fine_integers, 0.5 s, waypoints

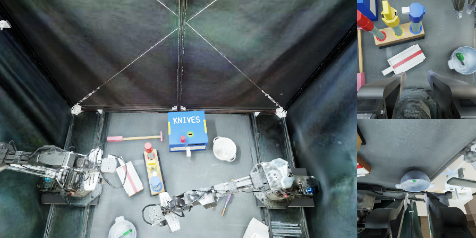R -162 93 145, -28 62 -73, -93 -37 5, 26. L -7 281 268, -1 -41 -91, -100 -1 1, 35. Camera -223 13 1228, 44 -1 -90, 1 -100 2
-16229,9313,14536,-21510,14880,8900,2613,-728,28069,26816,19935,-19776,4138,3502

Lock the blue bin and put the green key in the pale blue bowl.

-7971,-9434,21124,-20724,17451,6656,2594,-733,28061,26822,19943,-19776,4149,3600
